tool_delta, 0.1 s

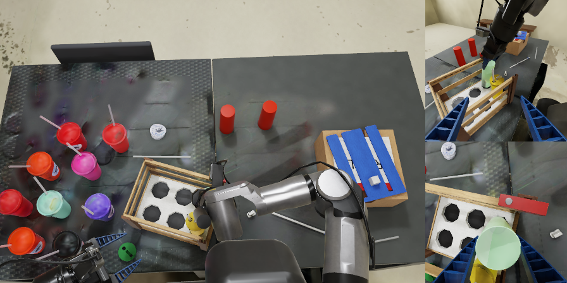R -18 1136 283, -15 91 38, 99 17 -2, 56. L -222 992 109, 78 34 52, 56 0 -83, 75. Camera 1308, -1 92 38, 100 1 0

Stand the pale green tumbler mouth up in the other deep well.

R498502504500500500460 L500500500500500500501
